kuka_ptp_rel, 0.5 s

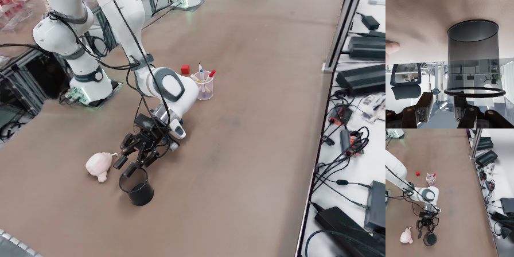R joints -2 34 -11 -120 -77 106 -28, 453 -361 109, -25 -93 -26, 97 -26 0, 30. Camera 902 -625 751, -36 57 -74, 90 43 -11

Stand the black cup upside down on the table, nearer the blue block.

PTP_REL {A1 0.02, A2 0.17, A3 -0.02, A4 0.12, A5 0.02, A6 0.02, A7 0.04}
GRIP(29.7)
